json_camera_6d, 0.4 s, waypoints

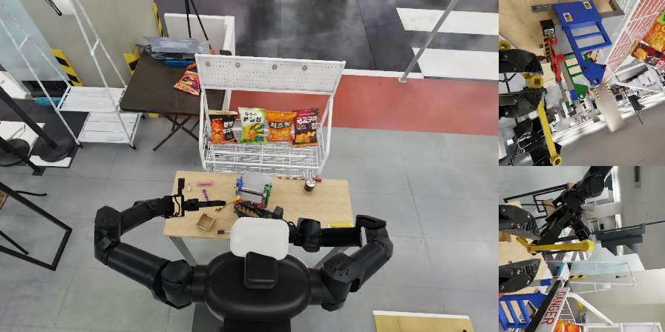R -47 184 1250, -85 -40 34, 53 -65 55, 31. L -123 174 1309, 95 -3 30, 29 -16 -94, 20. Camera 1408, 3 -52 -85
{"right": {"position": [-0.047, 0.184, 1.250], "rotation": [-0.002, -0.649, -0.761, 0.528, -0.647, 0.550], "gripper": 0.031}, "left": {"position": [-0.123, 0.174, 1.309], "rotation": [-0.078, -0.987, 0.144, 0.290, -0.160, -0.944], "gripper": 0.020}}

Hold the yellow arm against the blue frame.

{"right": {"position": [-0.047, 0.184, 1.250], "rotation": [-0.003, -0.649, -0.761, 0.528, -0.647, 0.550], "gripper": 0.032}, "left": {"position": [-0.112, 0.175, 1.304], "rotation": [-0.084, -0.984, 0.155, 0.274, -0.173, -0.946], "gripper": 0.000}}
